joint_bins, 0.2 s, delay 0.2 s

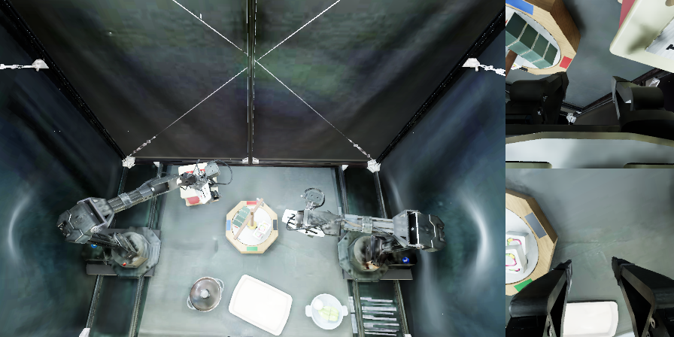R joints -10 -12 24 -7 79 105, 70 -192 182, 13 -7 -99, -39 -92 2, 42. L joints 43 -6 34 -35 32 38, 227 135 155, 14 -61 -78, 89 42 -17, 47. Camera -206 -10 1247, 44 0 -90, 2 -100 1

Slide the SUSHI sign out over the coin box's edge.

127 136 114 129 135 141 161 131 142 103 147 159 127 191
